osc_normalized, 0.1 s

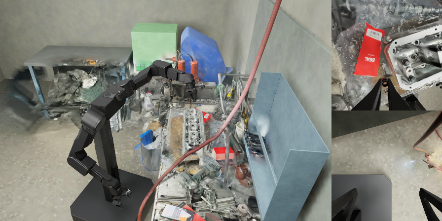R 314 -269 -327, 44 0 -90, 0 -100 0, 99. L 594 397 209, 34 -17 -92, -2 -98 17, 9. Base. Camera 980 -1190 1214, -30 77 -56, 93 36 0

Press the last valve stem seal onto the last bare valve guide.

[0.000, 0.000, 0.000, 0.000, 0.000, 0.000, -0.99, 0.011, -0.019, 0.007, -0.009, -0.013, 0.055, 0.91, 0.000, 0.000, -0.001]
